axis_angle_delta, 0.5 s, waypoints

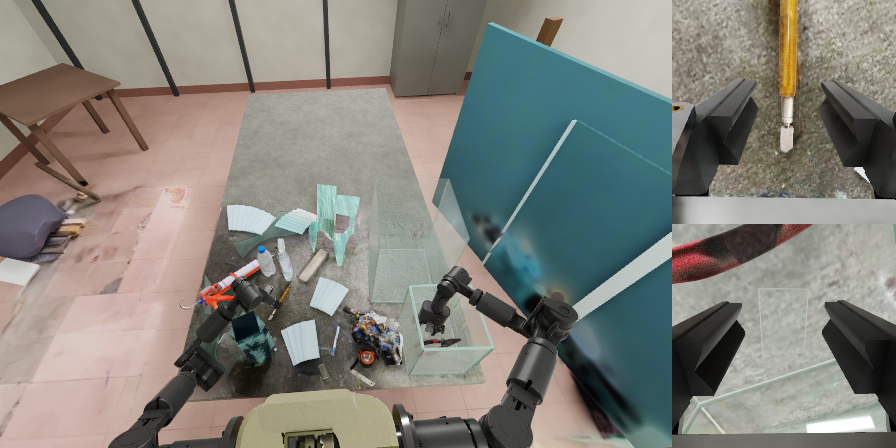R 400 -420 42, -1 0 -100, 41 91 -1, 50. L 554 211 67, 24 -14 -96, -47 -88 1, 42. Camera -42 -50 1268, 65 -3 -76, -7 -100 -2

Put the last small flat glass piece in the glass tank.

right position: 0.1 0.1 18.4; rotation: 0.54 -0.73 -0.42 0.3; gripper: 5.2
left position: 0.0 0.0 0.0; gripper: 4.4
